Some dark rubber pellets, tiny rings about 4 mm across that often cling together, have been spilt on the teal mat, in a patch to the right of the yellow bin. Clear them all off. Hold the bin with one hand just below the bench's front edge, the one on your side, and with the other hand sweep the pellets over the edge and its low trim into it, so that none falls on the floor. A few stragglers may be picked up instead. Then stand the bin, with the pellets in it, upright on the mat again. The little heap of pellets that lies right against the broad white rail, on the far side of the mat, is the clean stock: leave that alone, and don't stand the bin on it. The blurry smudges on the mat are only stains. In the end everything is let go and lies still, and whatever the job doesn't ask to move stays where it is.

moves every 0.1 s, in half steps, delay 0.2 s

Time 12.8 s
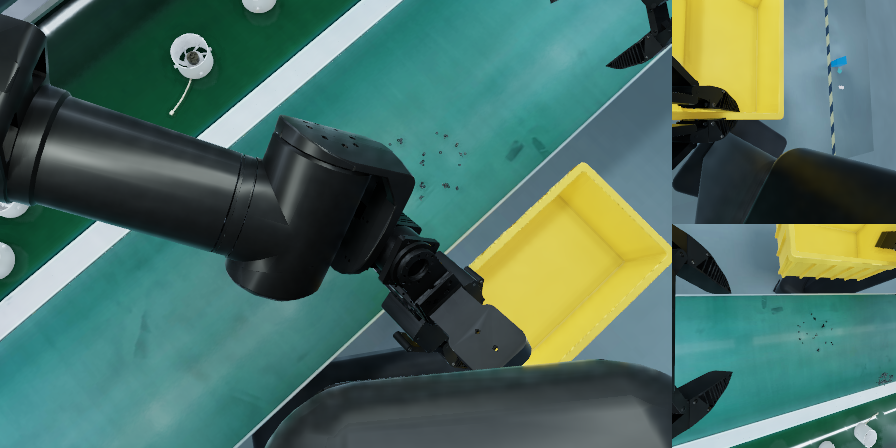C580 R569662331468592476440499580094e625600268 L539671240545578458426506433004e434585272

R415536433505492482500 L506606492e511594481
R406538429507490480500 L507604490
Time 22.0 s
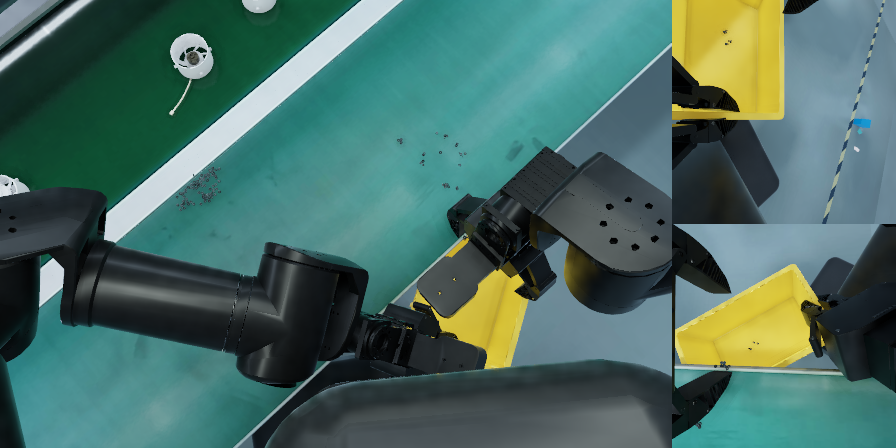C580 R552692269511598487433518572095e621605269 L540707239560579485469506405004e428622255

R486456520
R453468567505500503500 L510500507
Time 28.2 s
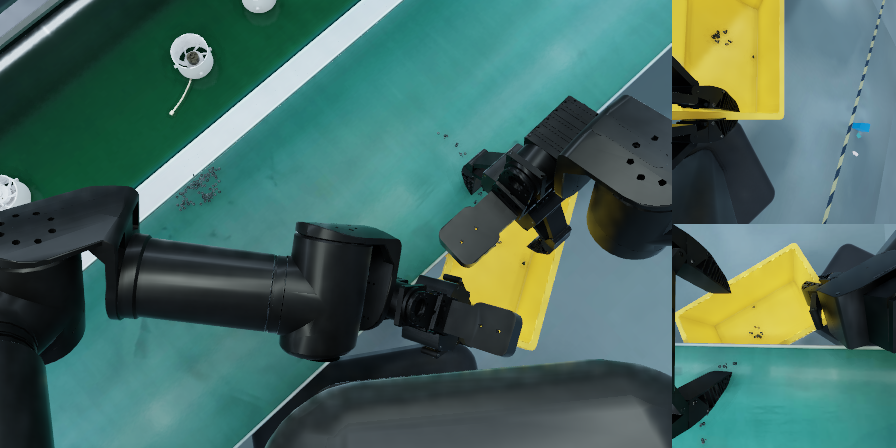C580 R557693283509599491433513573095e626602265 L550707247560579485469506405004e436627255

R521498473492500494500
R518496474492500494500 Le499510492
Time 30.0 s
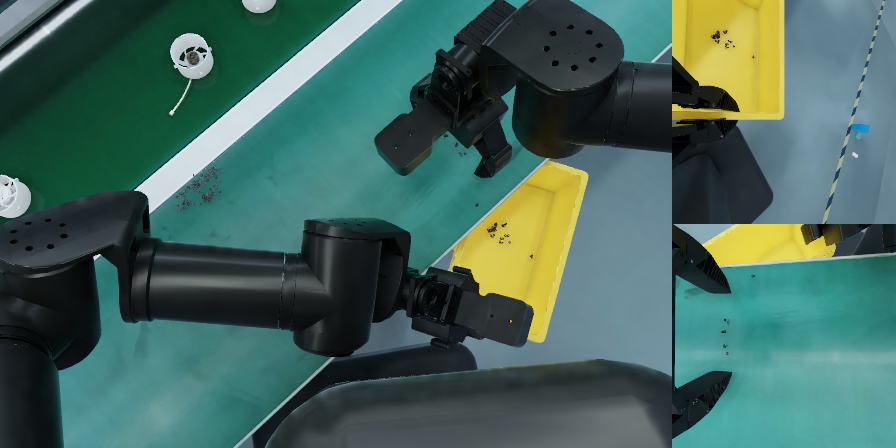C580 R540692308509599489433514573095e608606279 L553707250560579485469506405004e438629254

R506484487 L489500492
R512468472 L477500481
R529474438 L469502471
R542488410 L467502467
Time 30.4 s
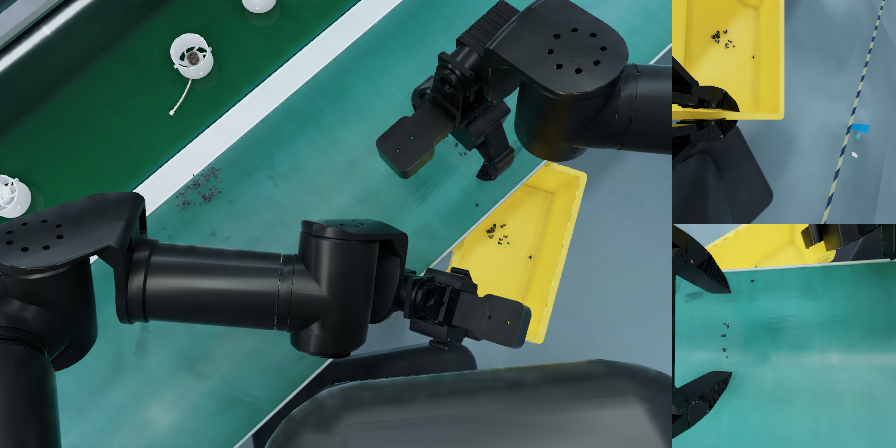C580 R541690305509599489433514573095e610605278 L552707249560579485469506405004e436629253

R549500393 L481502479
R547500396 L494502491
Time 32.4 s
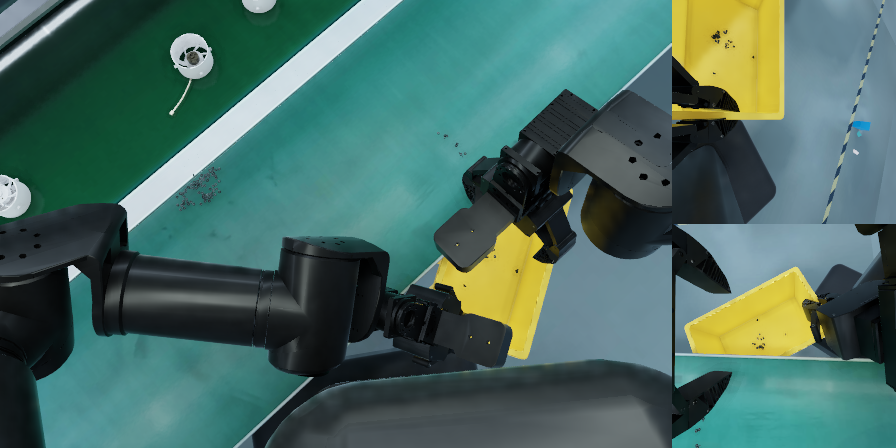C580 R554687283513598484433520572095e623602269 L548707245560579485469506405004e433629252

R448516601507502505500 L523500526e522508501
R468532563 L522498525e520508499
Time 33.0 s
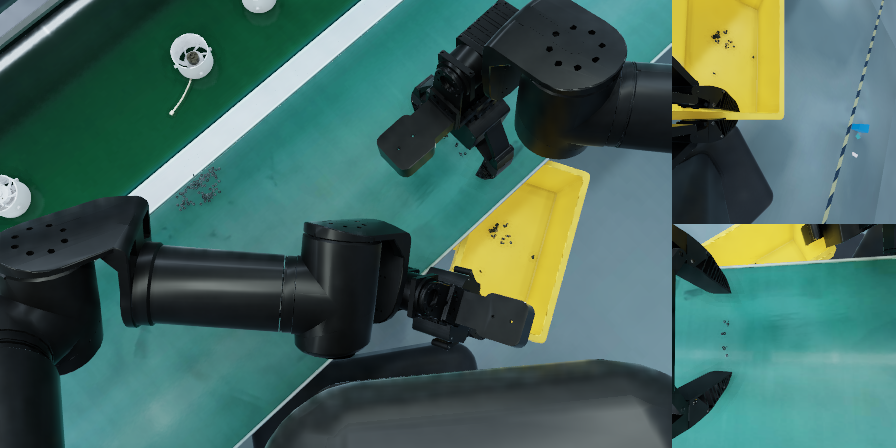C580 R541692307508599489433514573095e609606278 L553707250560578485469506405004e438630253

R536504459 L498502503
R537504458 L498502503
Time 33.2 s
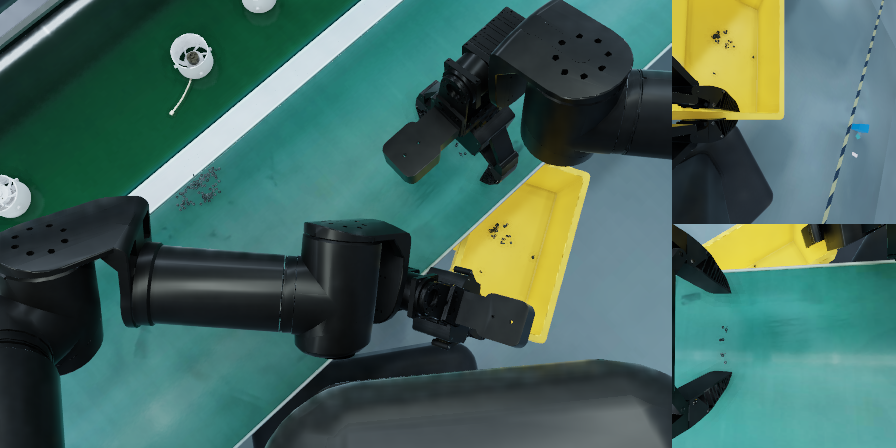C580 R543693305508599489433514573095e611606277 L553707250560578485469506405004e438630253

R538504456 L498502503
R538502456 L498502503
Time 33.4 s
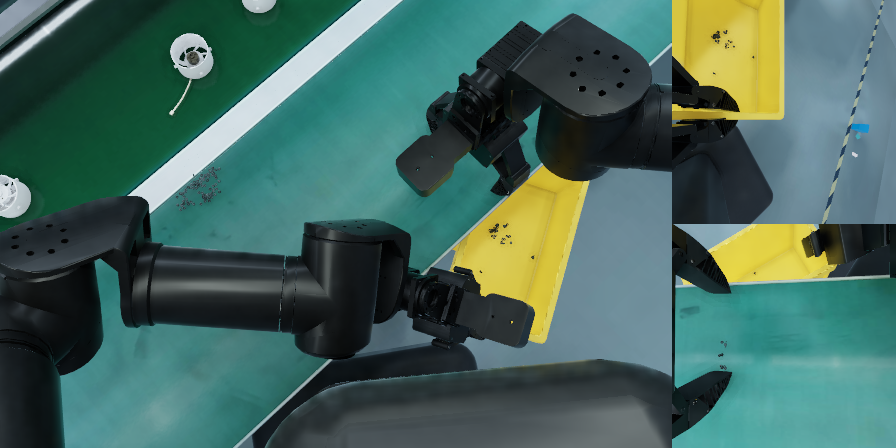C580 R546693301508599489433513573095e615605275 L553707250560578485469506405004e438630253

R538502456
R538504456
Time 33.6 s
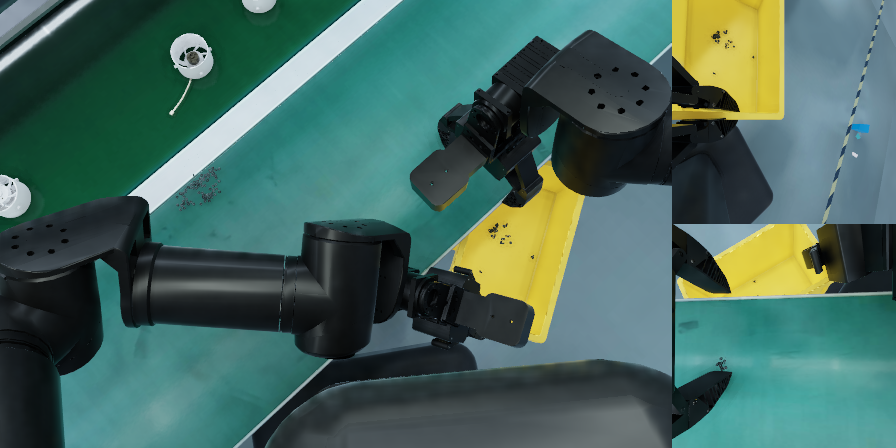C580 R550693297508599489433513573095e619604272 L553707250560579485469506405004e438630253

R538504456 Le499508492
R537502455 Le498510489
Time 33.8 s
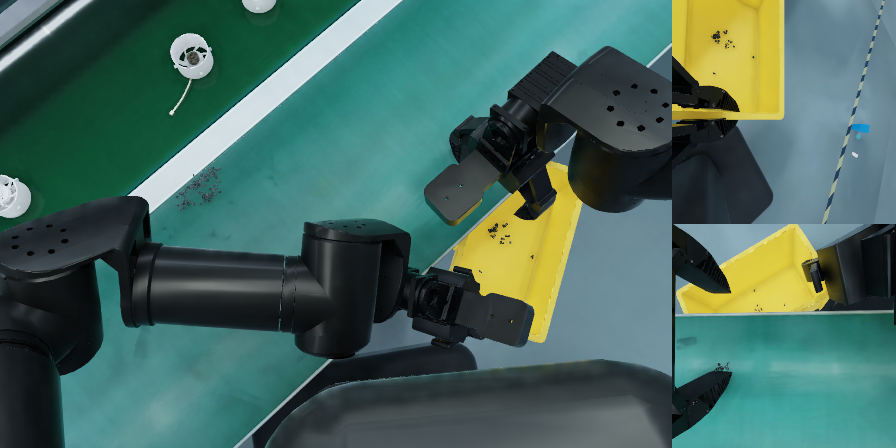C580 R553693294508599489433513573095e622603269 L553707250560579485469506405004e438630252

R537502455
R534504458 L501496498
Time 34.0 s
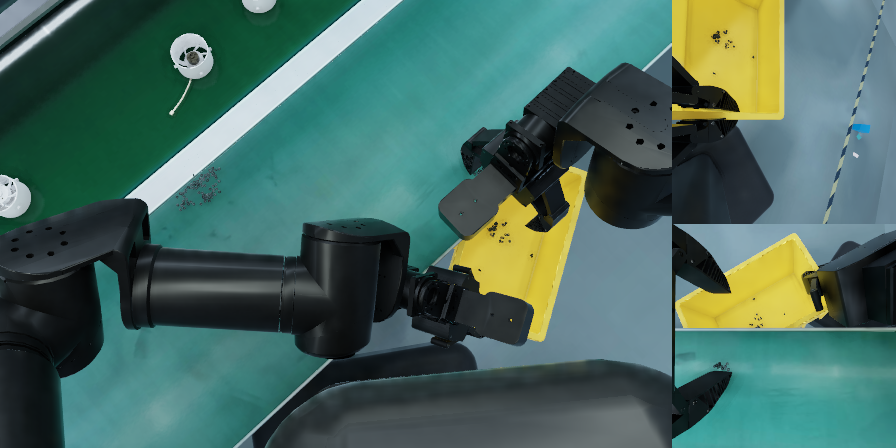C580 R557693290508599490433513573095e625602266 L553707250560579485469506405004e438631252

R529502466498500496500
R524500470495500494500
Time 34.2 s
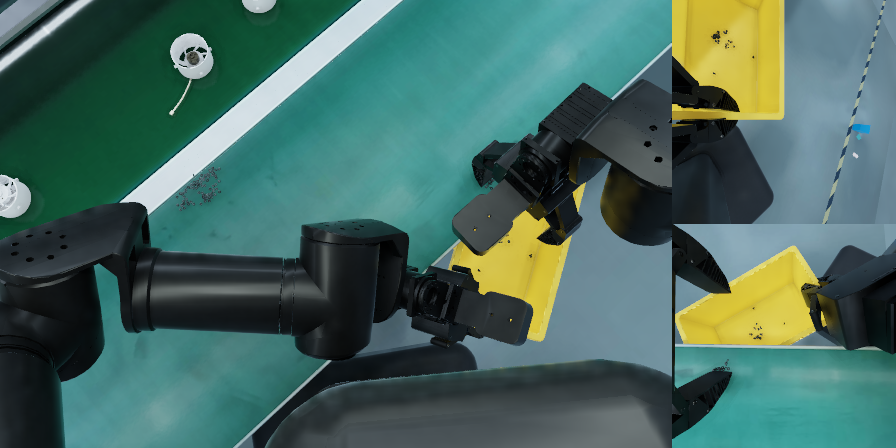C580 R560693286508599490433513573095e628601263 L553707250560579485469506405004e438632251

R521498473492500494500
R522498476492502494500
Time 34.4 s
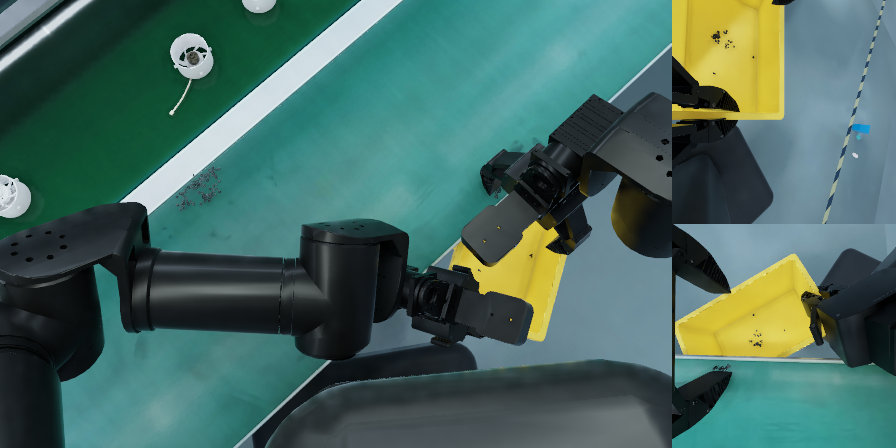C580 R563693283509599489433514573095e630600262 L553707250560579485469506405004e438632251

R521498478492502494500
R522498476493500493500
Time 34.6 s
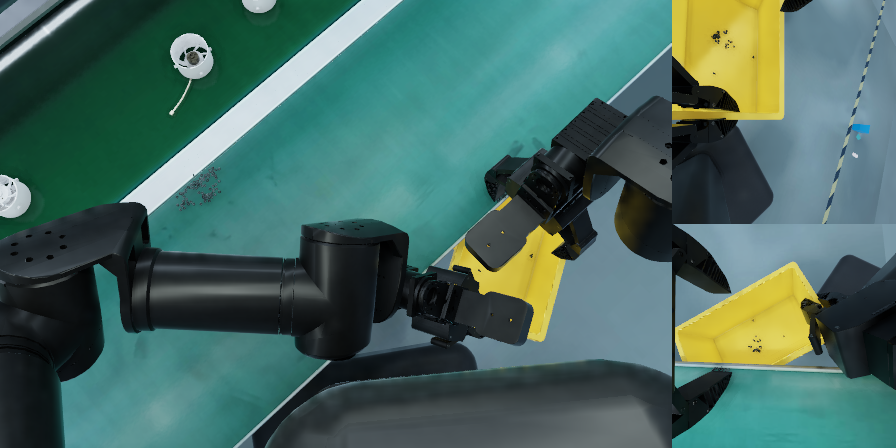C580 R564692281511599487433517572095e630600261 L553707250560579485469506405004e438632251

R509472494
R495444514
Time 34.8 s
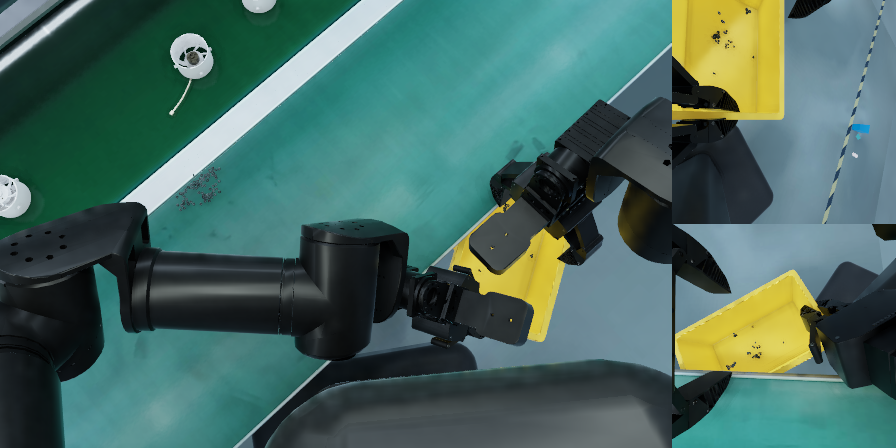C580 R566692279513598484434521572095e631599260 L553707250560579485469506405004e438632251

R470452567507502505500
R449472606510502507500 Le501508491
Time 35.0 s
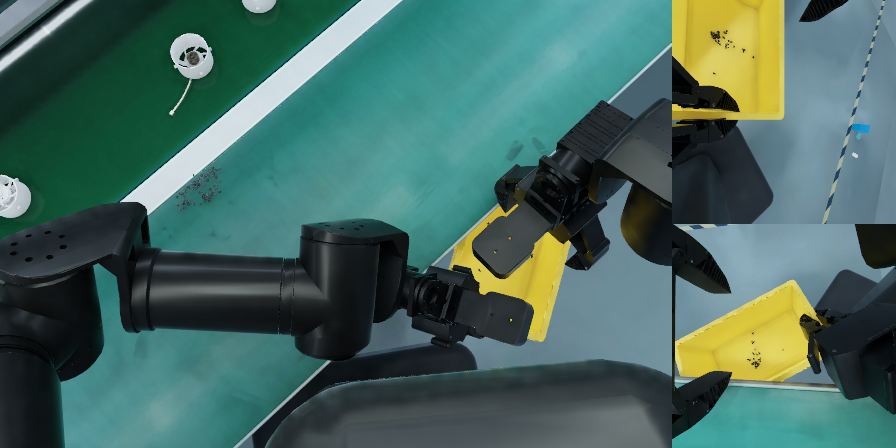C580 R567689278515597482434523571095e631598261 L553707250560579485469506405004e438631251

R442482623510500507500 Le500508490
R445482620508500506500e451516549
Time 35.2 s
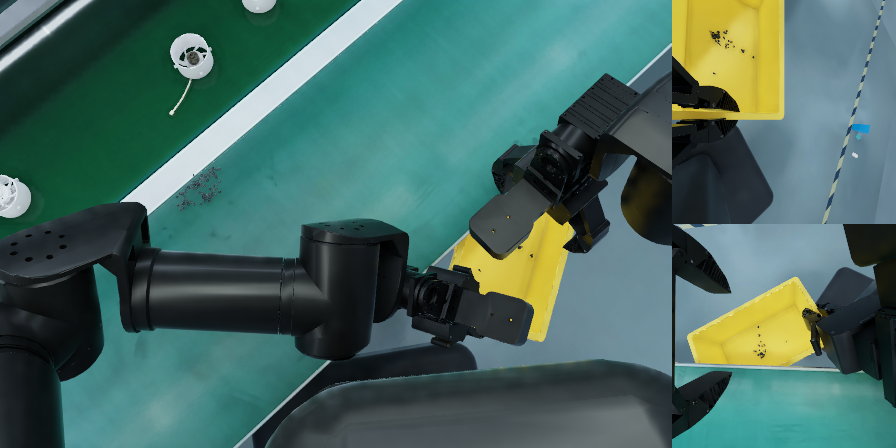C580 R563685285513598484434521572095e629598263 L553707250560579485469506405004e437632251

R460486594507502505500e460514536
R472490568505502503500
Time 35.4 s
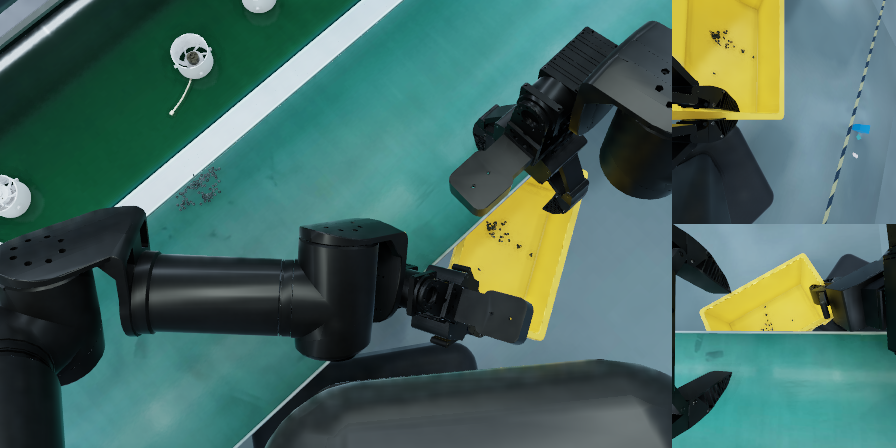C580 R557683297511599487433517572095e624599269 L553707250560579485469506405004e437632250

R486496534
R494496515
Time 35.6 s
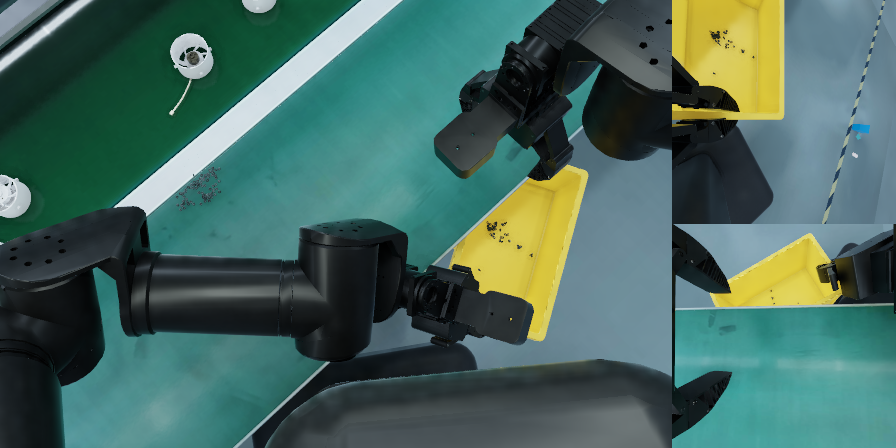C580 R554682305509599489433515573095e621600272 L553707250560579485469506405004e437632250

hold
hold
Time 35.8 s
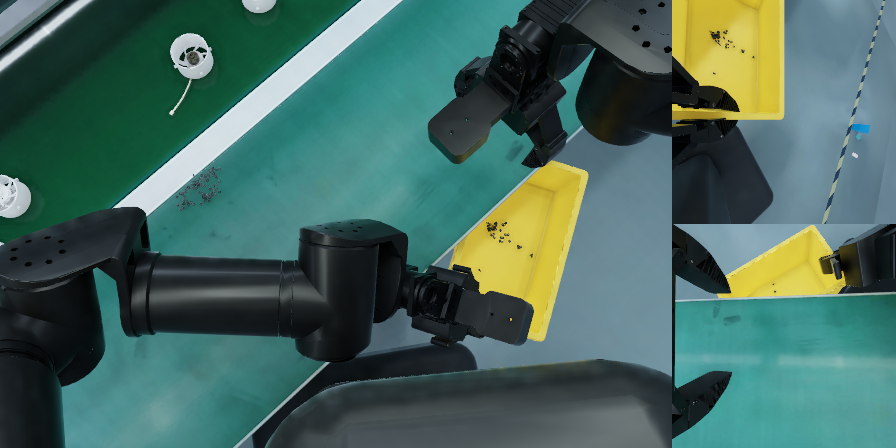C580 R552682308509599489433514573095e619600273 L553707250560579485469506405004e437632250

hold
R512486514497502508500 L496502492500510500497
R523474526494504515500 L489502485500520500497
R543462550495508521500 L478504479502534501497
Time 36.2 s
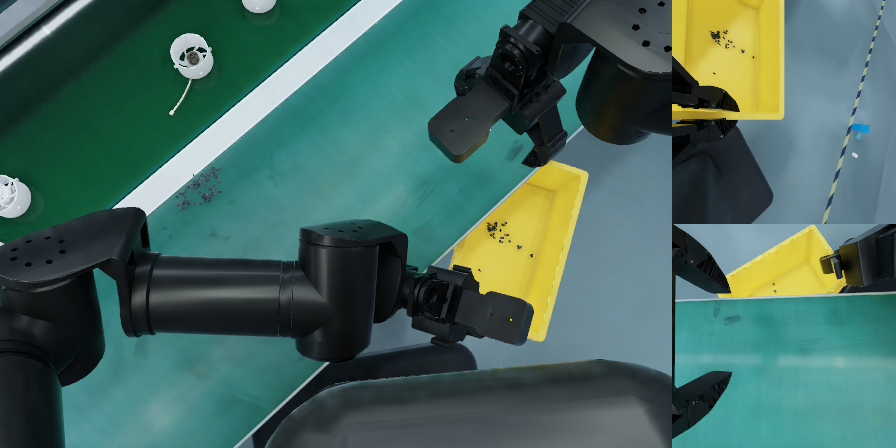C580 R552682308508599488433514573095e620600273 L553707250560578484468506405004e437632250

R547454555493510524500 L473504476502546501497
R555450561492512526500 L470506474502550501497
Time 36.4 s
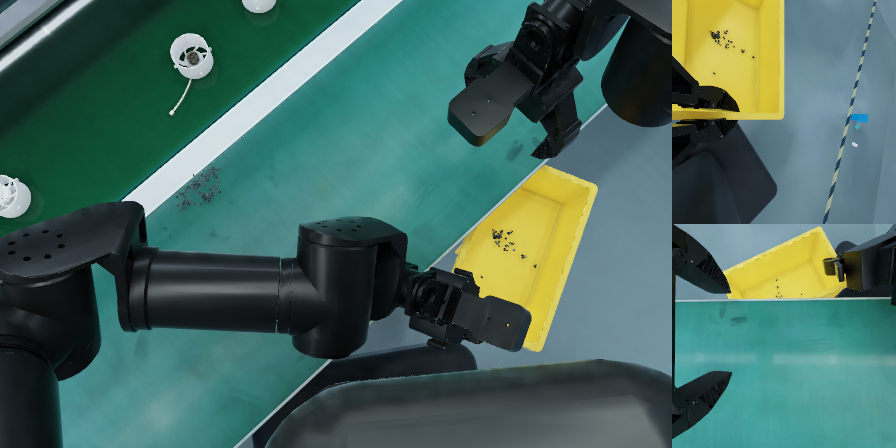C580 R555679311501599485433511573095e623598271 L552707247558578478459505409004e437630252

R553452560492510526500 L470506474502550501497
R555452561492512526500 L475488483502536501497
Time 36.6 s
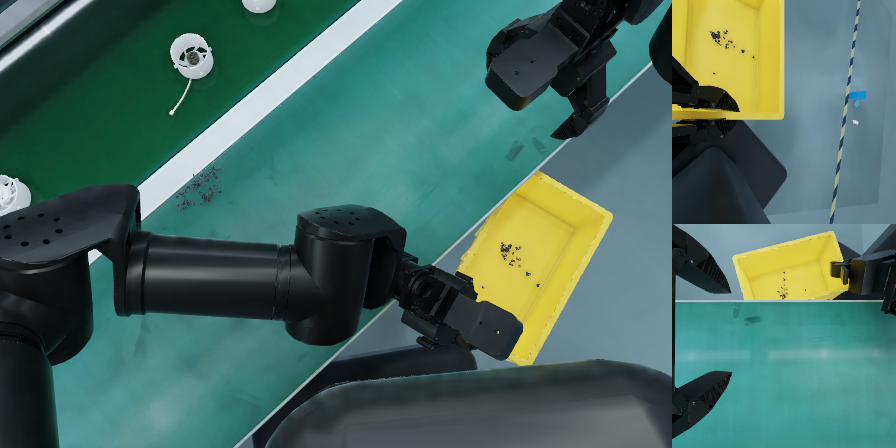C580 R559674316491598482434508575095e626595269 L549707244554578469444506417004e437627255

R554452558492512526500 L486466492502522501497
R547464548493510520500 L493438500503512500497
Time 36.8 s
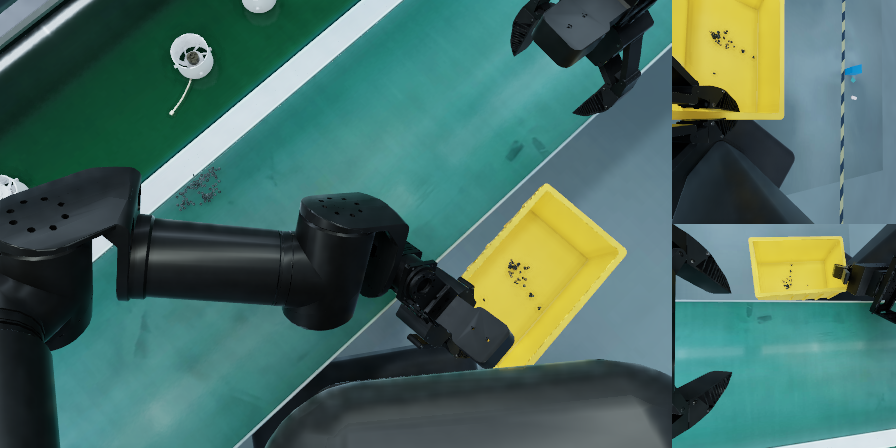C580 R564669321481596478435504576095e627594268 L546707241548578460431505428004e438624258

R535474537495506514500 L499420502e480476511
R515488518497502508500 L497400510e473468510
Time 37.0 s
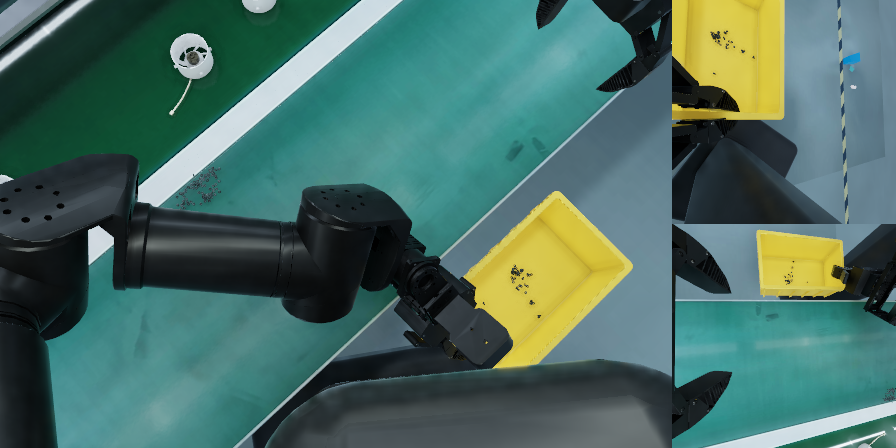C580 R569664326472593476438501578095e627593268 L545703241545579458426505432004e438621260

R506496509 L494388513
L495388514
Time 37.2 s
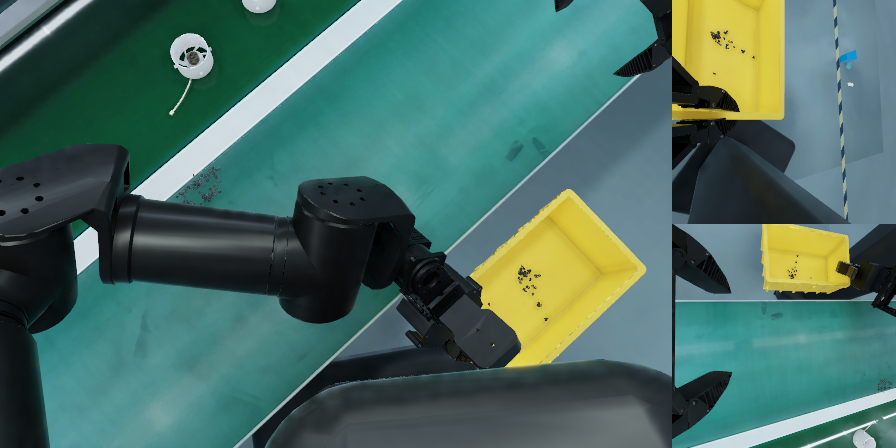C580 R572662329467591475439500579095e627593268 L544694241544579457426505433004e436618262

L496396512
L491414516
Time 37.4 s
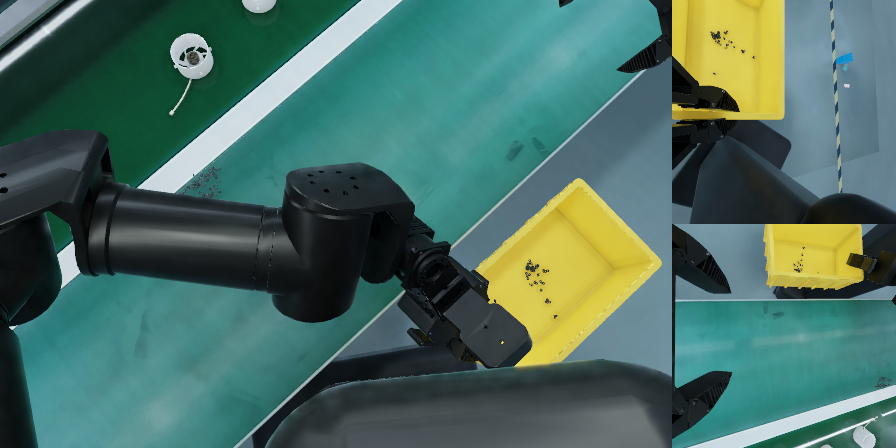C580 R572662330467591475439500579095e626593269 L543683242544579457426505433004e434614263

L484426523
L452462557
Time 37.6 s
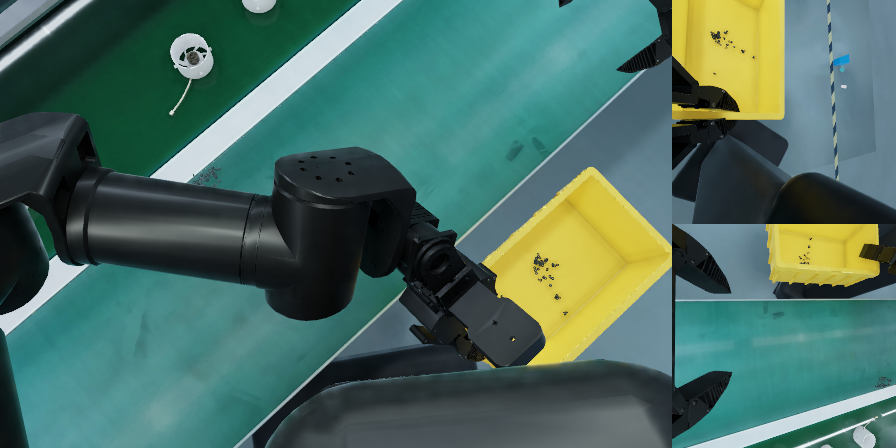C580 R572662330467591475439500579095e626593269 L543673242544579457425506434004e432610265

L428486584
L415504604
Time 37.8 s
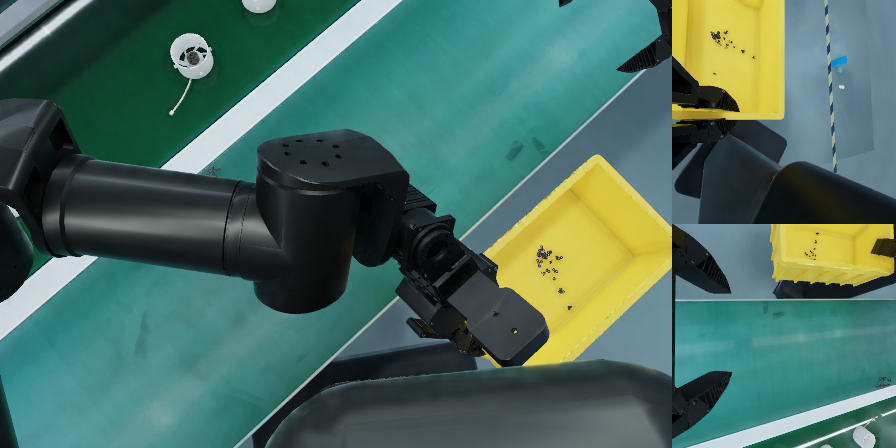C580 R572662330467591475439500579095e626593269 L540667245544578457425506434004e429607265

L418502602
Re503488500 L418502602
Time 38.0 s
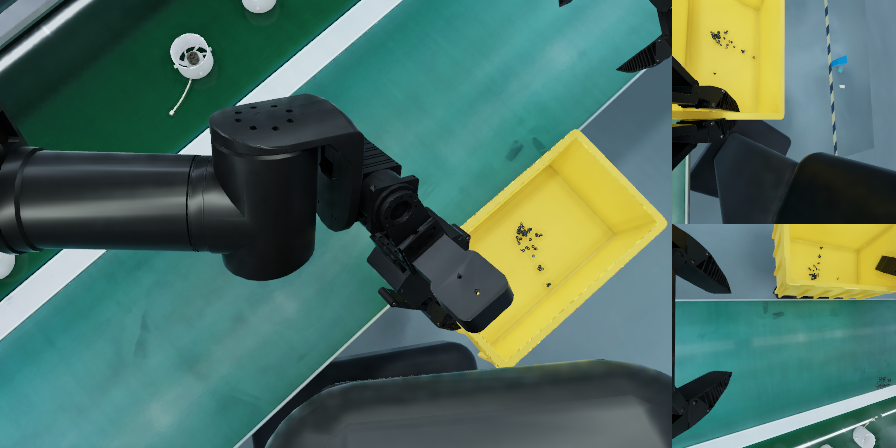C580 R572662330467591475439500579095e626593269 L532666253544579457425506434004e422604263

Re503488500 L416502602
L419502597e477476491
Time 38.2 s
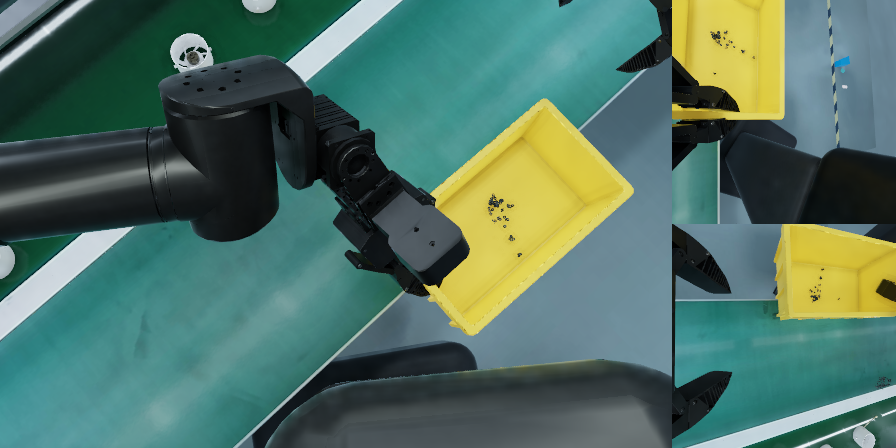C580 R572662330466591475439500579095e626593269 L524666263544579457425506435004e418602260

R504502501 L424502593e485480497
R503500500 L450522560
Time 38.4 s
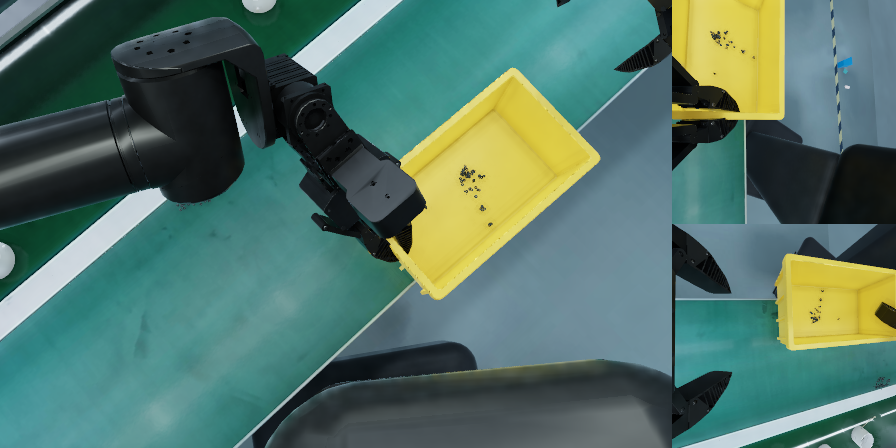C580 R571662330467591475439500579095e626592269 L516667272544579457425506435004e415600259

L476542530
L495540504
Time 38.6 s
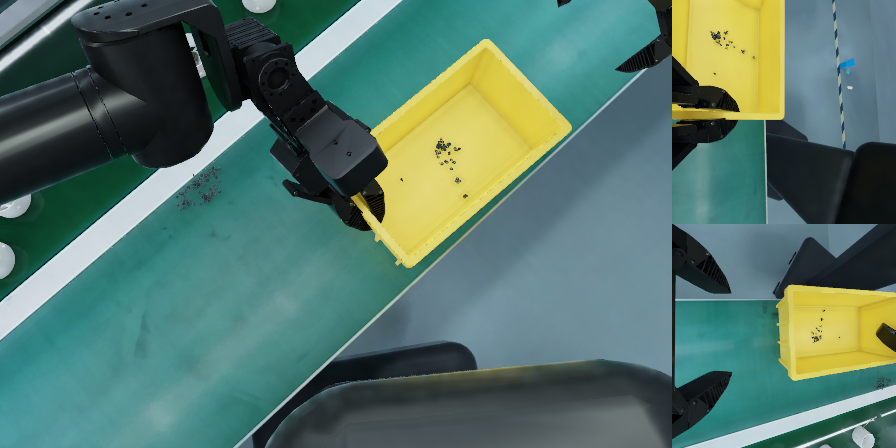C580 R572662330467591475439500579095e626592269 L509667280544579458425507434004e414599258

L500528500
L502512501
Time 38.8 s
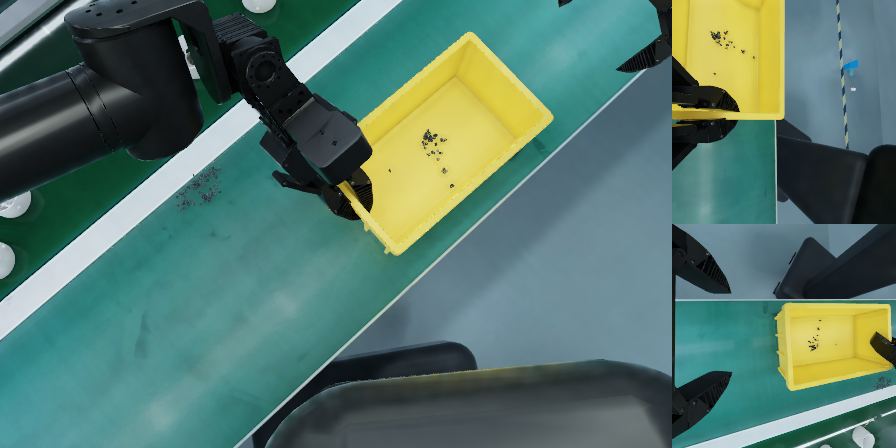C580 R572662330467591475439500579095e626592269 L507671282544579458425506434004e414600258

L502504501
hold
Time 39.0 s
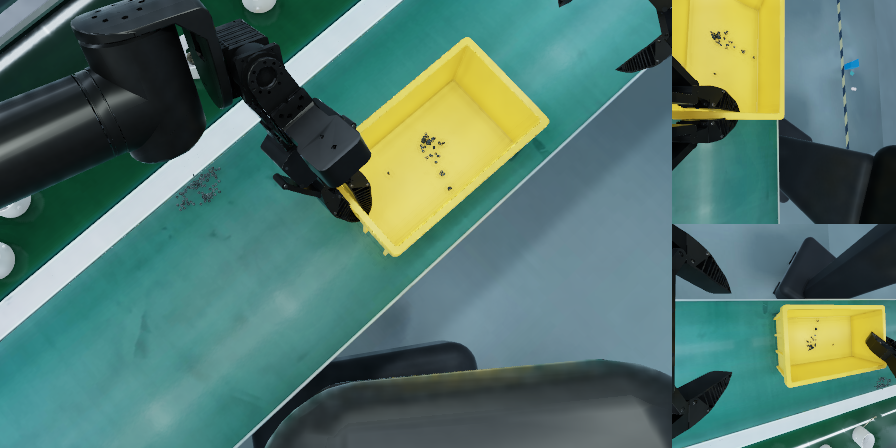C580 R572662330467591475439500579095e626592269 L507674282544579458425506434004e414601258

hold
L502500501498498499540
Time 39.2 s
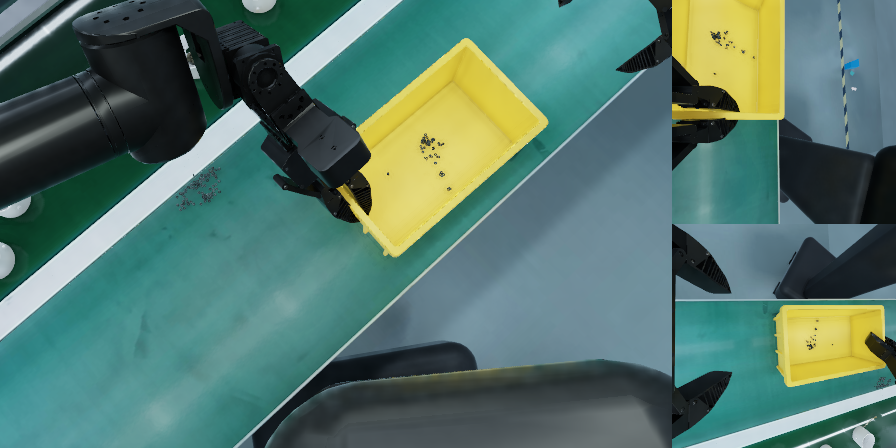C580 R572662330467591475439500579095e626592269 L507674282544579458425506434004e415602258

L502500501498498499540
L499500502499498502540
L497498500499500502537
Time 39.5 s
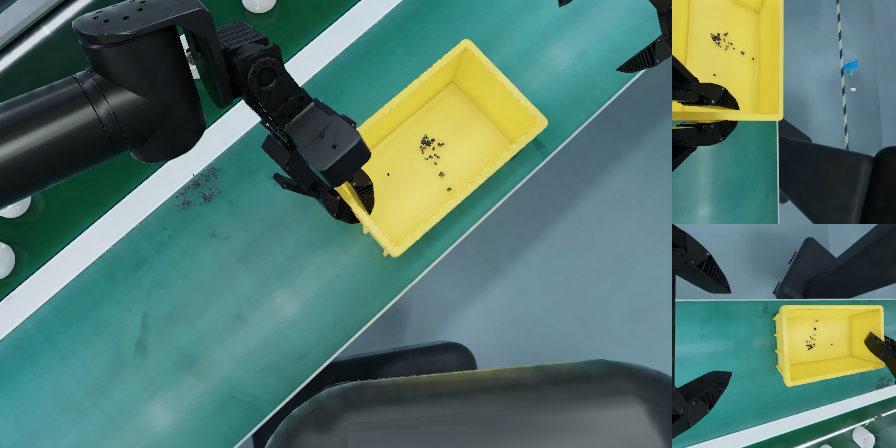C580 R572662330467591475439500579095e626592269 L507674282545579458426507433019e415602258

L495470504500500500525
L490446507500500500515
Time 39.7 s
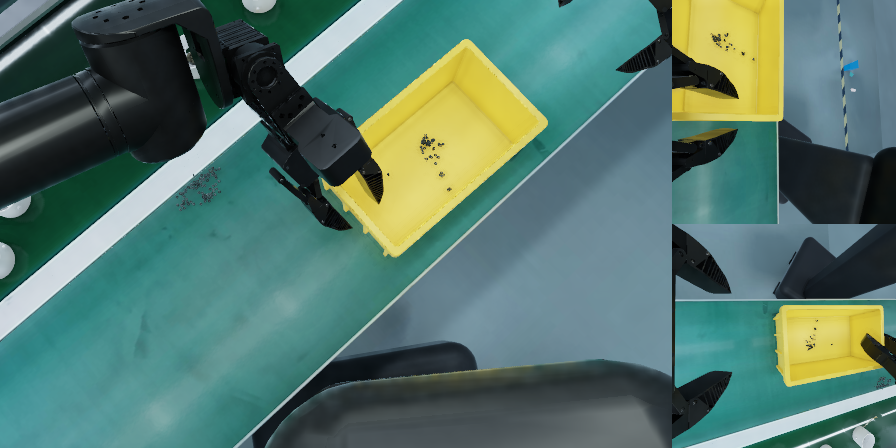C580 R572662330467591475439500579095e626592269 L507674282545579458426507433046e414601258

L484426516500498500506
L483416517
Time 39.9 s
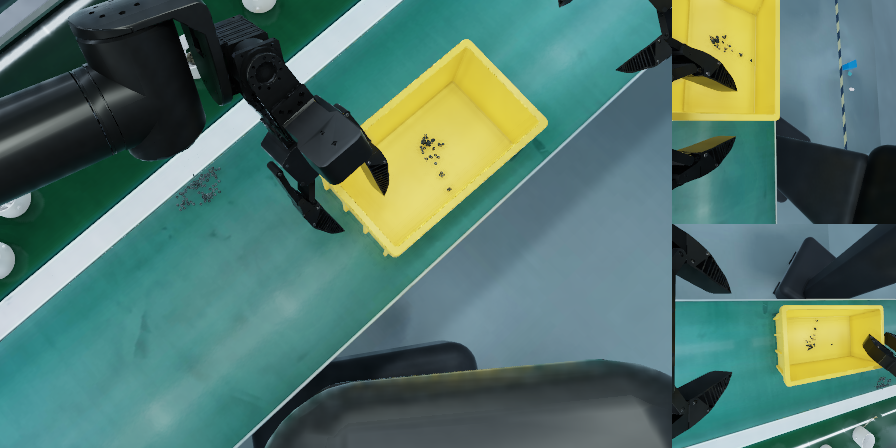C580 R572662330467591475439500579095e626592269 L507670282545579457425507434062e414600258

L484430516
L488448511
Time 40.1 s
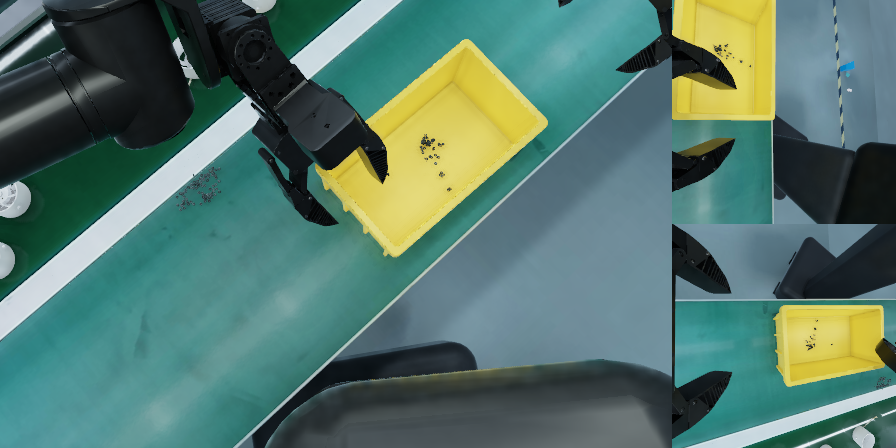C580 R572662330467591475439500579095e626592269 L506662284545578457426507433065e412596258

L492476504
L495492504
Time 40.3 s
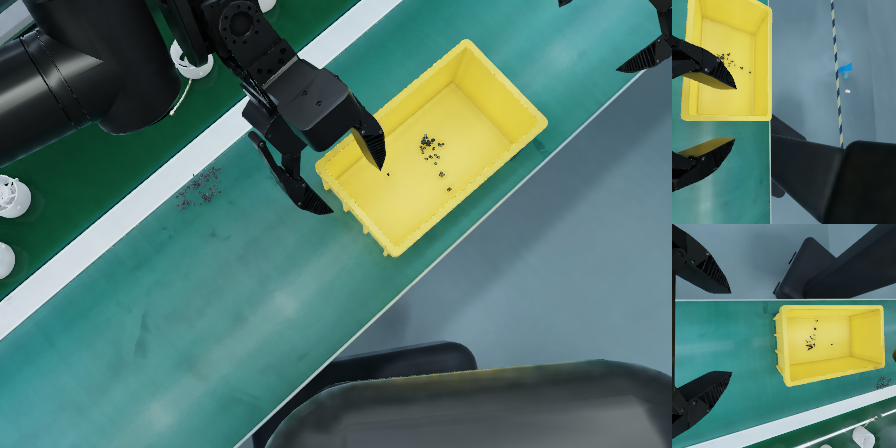C580 R572662330467591475439500579095e626592269 L505655285545578458426507433065e411593258

L496502499
L496502499
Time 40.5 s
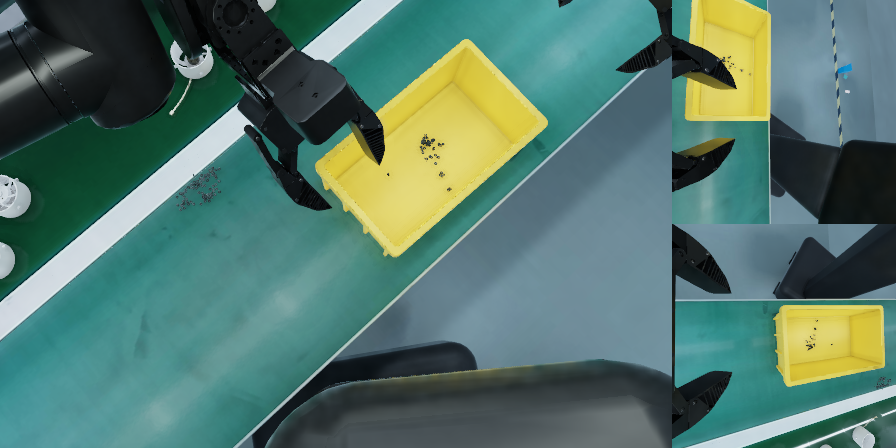C580 R572662330467591475439500579095e626592269 L504653285545579458426507433065e410592258

L497502500
L496502502
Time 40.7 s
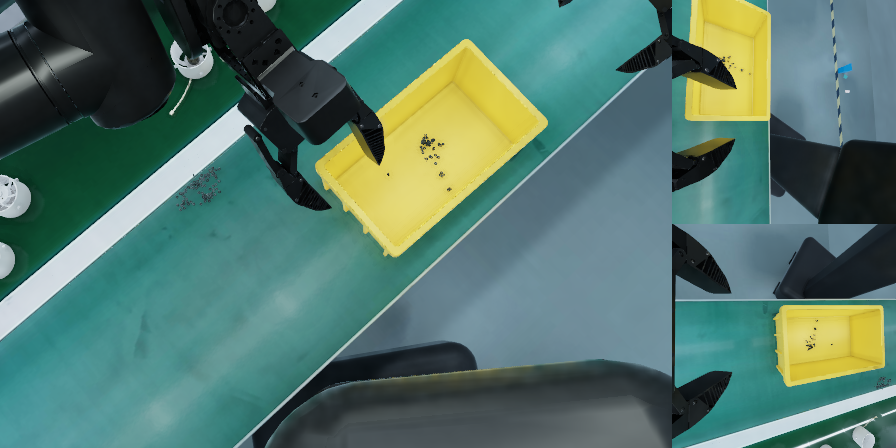C580 R572662330467591475439500579095e626592269 L504653285545579458426507434065e410592258

L496502502
L496502502
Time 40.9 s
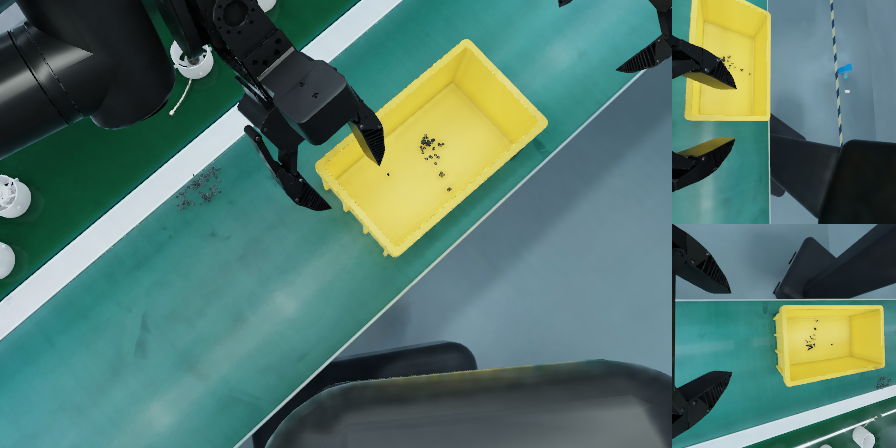C580 R572662330467591475439500579095e626592269 L504653285545579458426507434065e410592258

L496502499
L496502499
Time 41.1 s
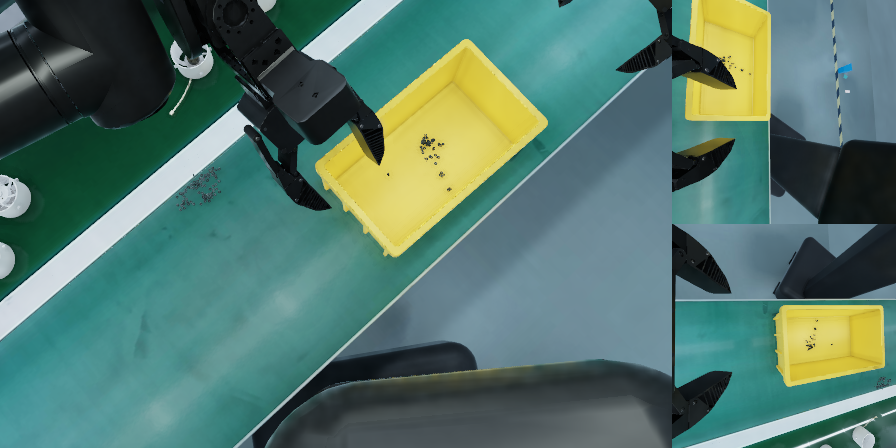C580 R572662330467591475439500579095e626592269 L504653285545579458426507433065e410592258

hold
hold
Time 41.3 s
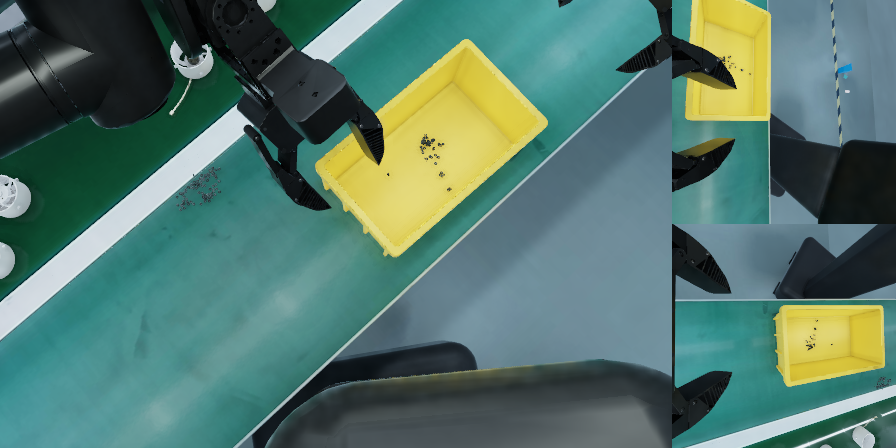C580 R572662330467591475439500579095e626592269 L504653285545579458426507433065e410592258

hold
hold
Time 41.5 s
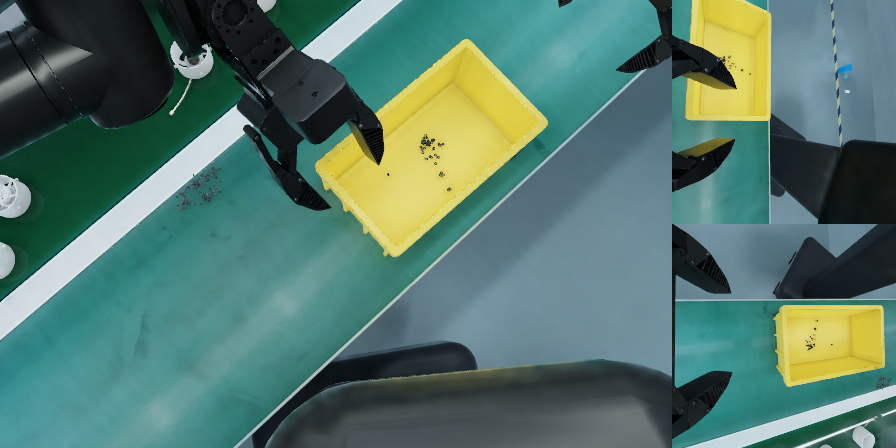C580 R572662330467591475439500579095e626592269 L504653286545579458426507433065e410592258

hold
hold
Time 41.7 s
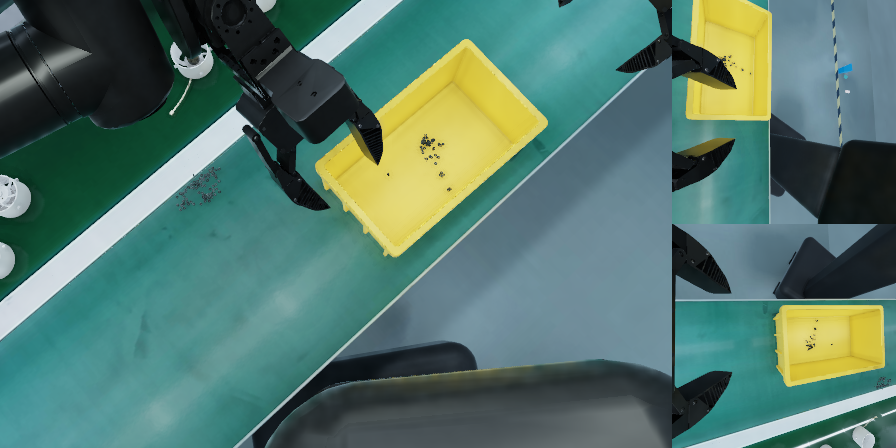C580 R572662330467591475439500579095e626592269 L504653285545579458426507433065e410592258

hold
hold
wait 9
done
